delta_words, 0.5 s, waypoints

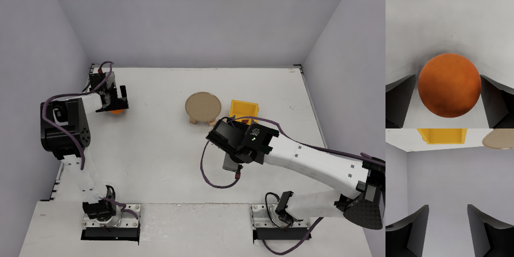R 171 627 382, 20 70 69, -97 3 26, 56. L -359 836 589, -9 78 62, 99 0 14, 92. Camera 870, 0 87 49, 100 0 0

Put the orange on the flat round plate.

R right 1 up 1 tipaway 0 open 1 L right 1 away 1 tipaway 0 close 30
